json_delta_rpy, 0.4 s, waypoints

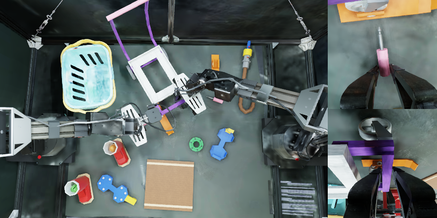R 140 -36 77, -18 30 -94, -86 -51 0, 14. L 60 111 32, 11 -22 -97, -91 -42 0, 14. Camera 3 7 866, 15 2 -99, 1 -100 -1

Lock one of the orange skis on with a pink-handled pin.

{"right": {"position": {"x": -1.9, "y": -5.0, "z": -7.1}, "rotation": {"roll": -1.2, "pitch": 0.4, "yaw": 0.6}, "grip": 0.00}, "left": {"position": {"x": 3.3, "y": -0.9, "z": -7.9}, "rotation": {"roll": 0.4, "pitch": 0.1, "yaw": 0.3}, "grip": 0.00}}
